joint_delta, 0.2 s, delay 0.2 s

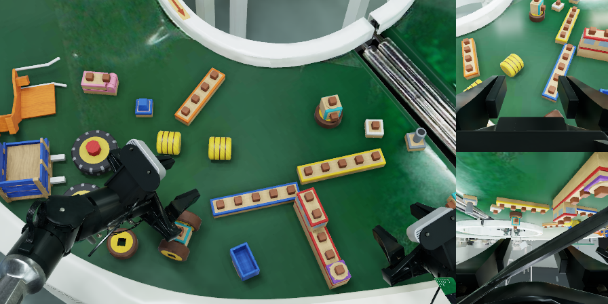R joints 0 84 -44 77 35 -100, 364 -172 131, 63 54 -56, -67 74 -2, 58. L joints -4 82 -45 -74 31 97, 364 167 137, 64 -54 -55, -66 -75 -5, 56. Camera 10 22 1019, 42 9 -90, 20 -98 0

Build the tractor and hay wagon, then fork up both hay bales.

R494482478522567494499 L501481487471548498499
